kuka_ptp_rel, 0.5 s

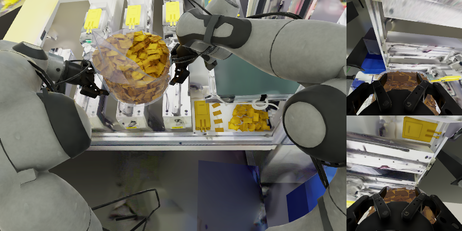R joints -12 26 35 -100 25 130 85, 621 88 870, -3 57 -82, -99 -13 -6, 88. L joints 5 17 24 -107 -53 100 -50, 586 322 884, 16 -71 -69, 99 16 6, 88. Camera 10 18 1558, 53 7 -85, -1 -100 -9

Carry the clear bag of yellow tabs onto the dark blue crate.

R: PTP_REL {A1 0.57, A2 -7.94, A3 5.68, A4 -8.39, A5 5.26, A6 0.02, A7 -2.73}
L: PTP_REL {A1 5.24, A2 -16.89, A3 4.34, A4 -17.29, A5 7.35, A6 2.94, A7 0.29}
